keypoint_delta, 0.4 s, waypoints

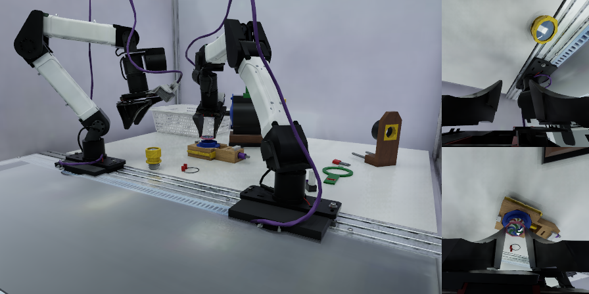R -43 207 1060, 3 96 28, 98 3 -20, 45. L -270 156 970, 13 99 1, -16 3 -99, 65. Camera 284, 0 23 97, 100 0 0

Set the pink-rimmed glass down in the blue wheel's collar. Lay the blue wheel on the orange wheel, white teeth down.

R502507499544502490456499508 L500500499500500507499499498
